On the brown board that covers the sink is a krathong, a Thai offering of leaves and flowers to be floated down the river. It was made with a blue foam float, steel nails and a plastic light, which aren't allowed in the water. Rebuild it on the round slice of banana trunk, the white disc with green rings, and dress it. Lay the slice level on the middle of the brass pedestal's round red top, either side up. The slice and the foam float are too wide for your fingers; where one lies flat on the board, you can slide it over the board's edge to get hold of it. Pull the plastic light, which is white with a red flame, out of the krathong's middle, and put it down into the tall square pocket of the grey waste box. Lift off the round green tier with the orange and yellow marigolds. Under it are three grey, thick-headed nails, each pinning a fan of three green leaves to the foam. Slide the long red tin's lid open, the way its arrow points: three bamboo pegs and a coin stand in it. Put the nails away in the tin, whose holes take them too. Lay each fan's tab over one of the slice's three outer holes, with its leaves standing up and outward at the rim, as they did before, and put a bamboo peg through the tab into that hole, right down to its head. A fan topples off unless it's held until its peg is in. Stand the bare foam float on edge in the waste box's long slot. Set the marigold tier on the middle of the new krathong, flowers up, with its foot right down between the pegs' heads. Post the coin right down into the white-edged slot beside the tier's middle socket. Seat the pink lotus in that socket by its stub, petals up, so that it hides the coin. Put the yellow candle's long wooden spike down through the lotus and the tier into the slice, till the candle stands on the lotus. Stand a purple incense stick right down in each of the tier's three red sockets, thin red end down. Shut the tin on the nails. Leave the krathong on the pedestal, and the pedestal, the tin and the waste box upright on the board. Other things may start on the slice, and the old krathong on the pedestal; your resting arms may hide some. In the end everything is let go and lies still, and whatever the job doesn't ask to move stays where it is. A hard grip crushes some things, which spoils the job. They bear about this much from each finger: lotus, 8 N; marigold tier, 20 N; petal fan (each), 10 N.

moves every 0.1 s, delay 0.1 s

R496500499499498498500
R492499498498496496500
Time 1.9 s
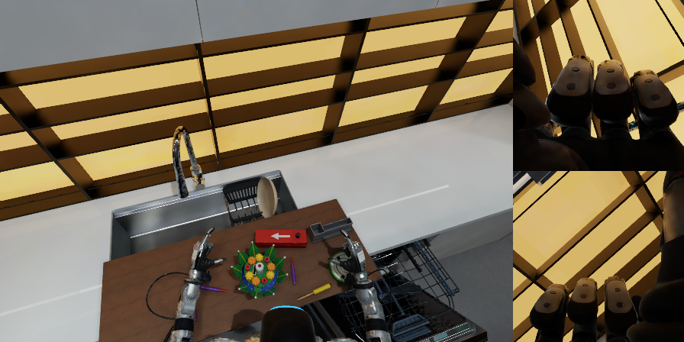C551 R565718341414509550471573438089e586731261 L465720341587516547470443576091e443731261

R481499496495492492491
R474497494494489489491
R469497492492487487493
R466497492492486486500
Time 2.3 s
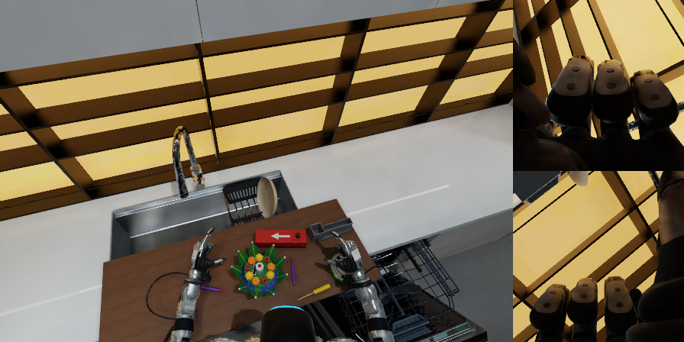C551 R559718339411521541486572432080e588728261 L465720341587516547470443576091e443731261

R465497491491486485494
R465496492491486485495
R465496491491486485494
R465497492491486486500
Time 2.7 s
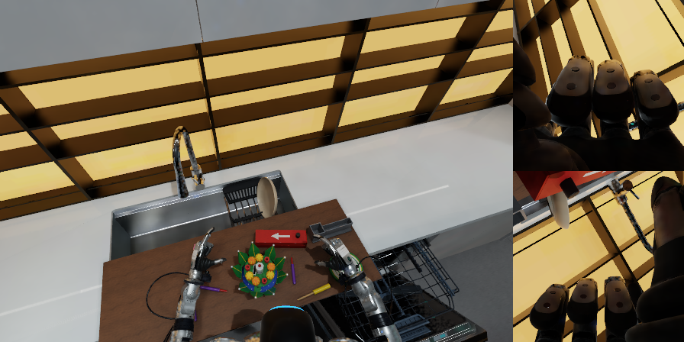C551 R547717337412542522511564424072e591723264 L465720341587516547470443576091e443731261

R466498491491486485494
R467499492490486485500
R467500491490486485494
R468501491489487485500
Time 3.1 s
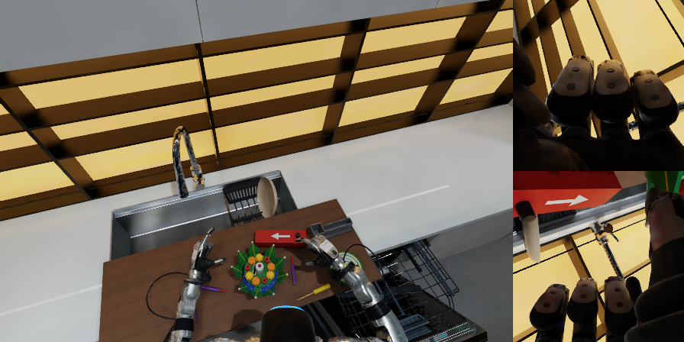C551 R534715334419559502536553423064e592717273 L465720341587516547470443576091e443731261

R469502491489487484494
R469502492489487484500
R468503492489487484494
R469504493489487484500
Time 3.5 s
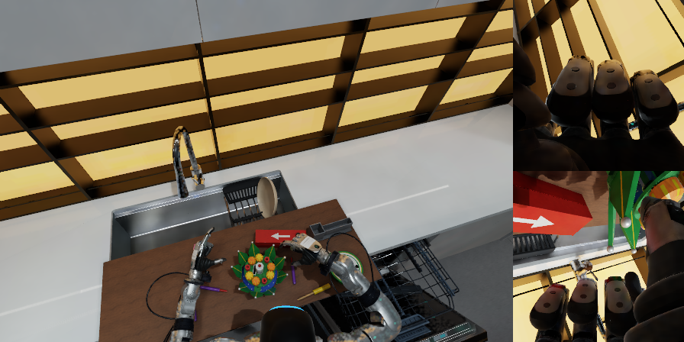C551 R521713331433572481559536427056e588712285 L465720341587516547470443576091e443731261

R471504495489489484494
R476504496490491486500
R482503498492494489500
R486501499494495491500
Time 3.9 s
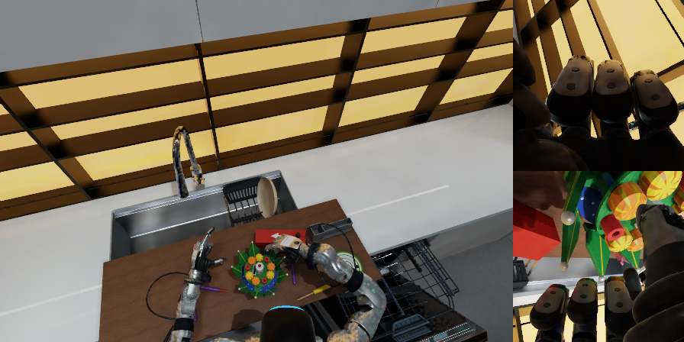C551 R510714328451579464574517435048e580708297 L465720341587516547470443576091e443731261

R488499500495495492500
R489498500496496494500
R491498501497497495500
R492497501498497496500
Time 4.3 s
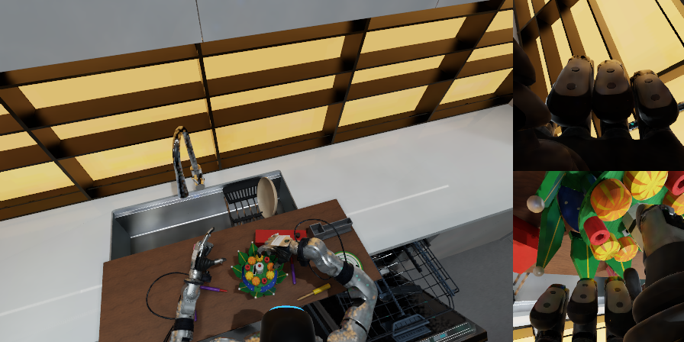C551 R505715326461581456580506440048e575705302 L465720341587516547470443576091e443731261

R494497502499498497500
R494496501499498497500
R493496501499498497500
R492495501499498497500
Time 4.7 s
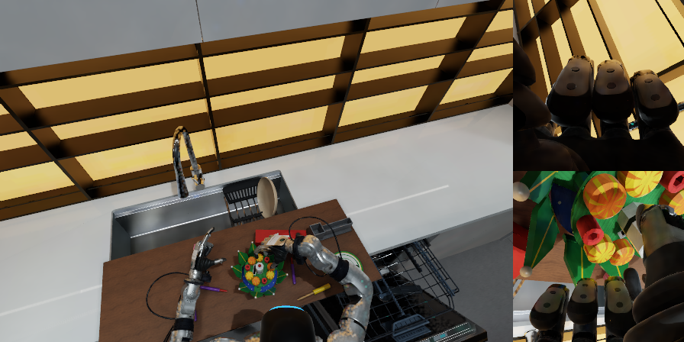C551 R503715326466581452582500443048e571704304 L465720341587516547470443576091e443731261

R495496501
R498496502
R499496502
R499495502
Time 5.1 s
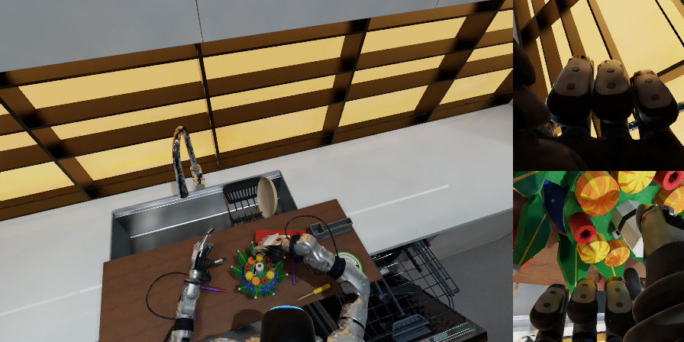C551 R501715326469581450583498444048e569703305 L465720341587516547470443576091e443731261

R499495502
R499495502
R499496502
R499497501
R499497501
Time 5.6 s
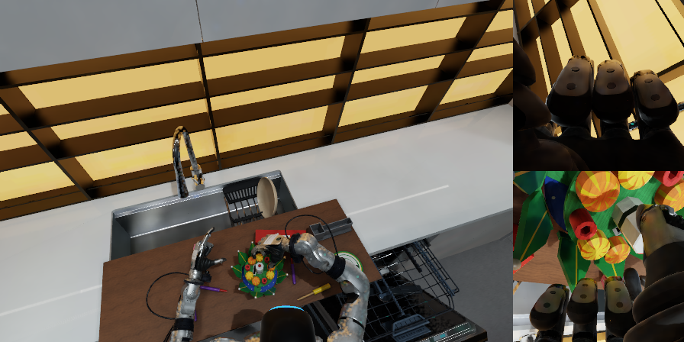C551 R501715326469581451583498444048e569702305 L465720341587516547470443576091e443731261

hold
hold
hold
hold
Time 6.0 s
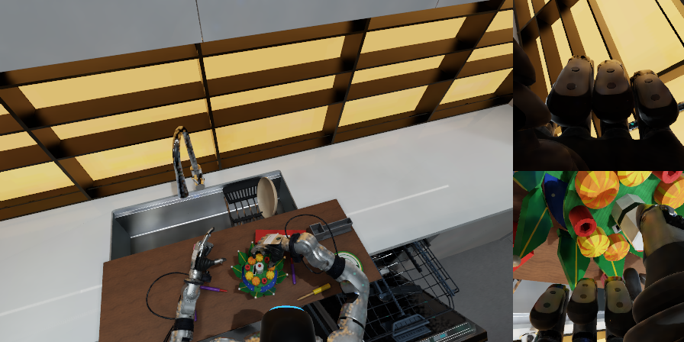C551 R501714326469581451583498444048e569702305 L465720341587516547470443576091e443731261

hold
R498501498
R496503497
R494507495
R493511492
R494515491
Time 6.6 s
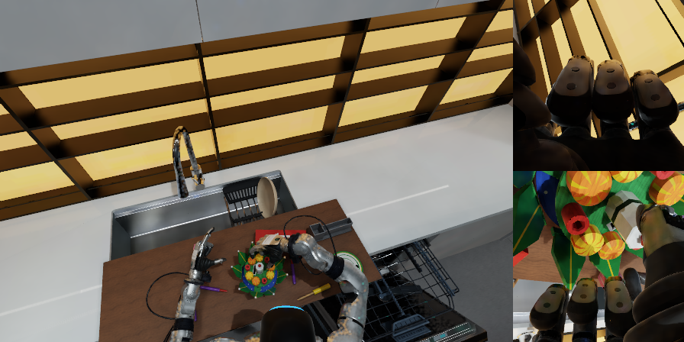C551 R499714325468581451583499444048e568702305 L465720341587516547470443576091e443731261

R495517492
R496515494
R497512496
R499508498
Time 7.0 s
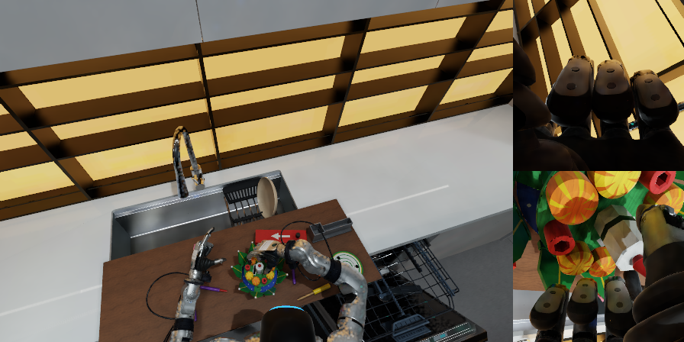C551 R497718322468581450583498444048e568704305 L465720341587516547470443576091e443731261

R500506499
R501505500501500499460
R501504500501500499460
R501505500500500499479
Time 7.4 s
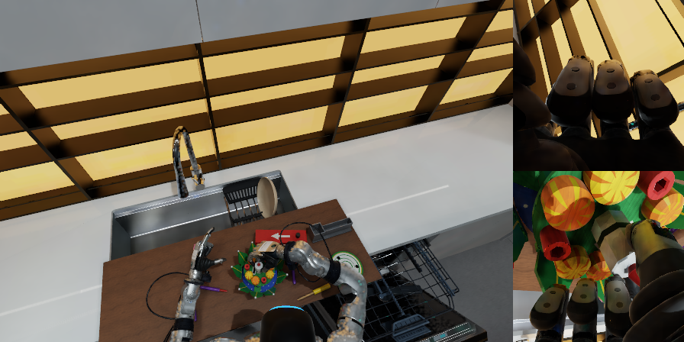C551 R497719322468581451583499444024e568705305 L465720341587516547470443576091e443731261

R502505500500500499479
R502505500500500499479
R501502500
R501499500
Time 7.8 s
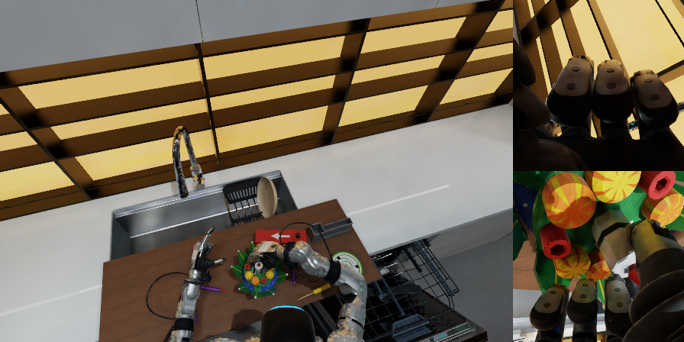C551 R497719322468581451583500444024e568705305 L465720341587516547470443576091e443731261

R501492501
R501486500
R501479500
R500475501
R500475501
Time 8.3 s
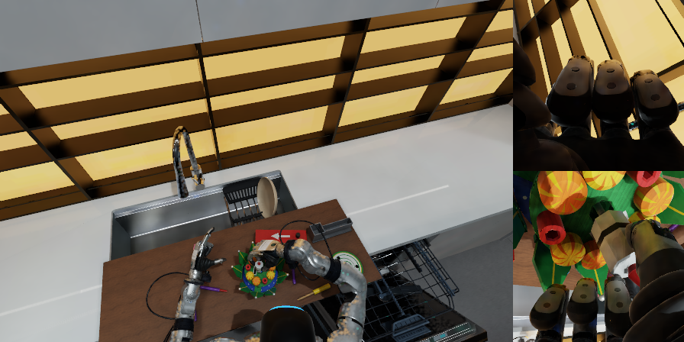C551 R497714322470582451583498445024e567702306 L465720341587516547470443576091e443731261

R500476501
R500482500
R500486501
R500492500
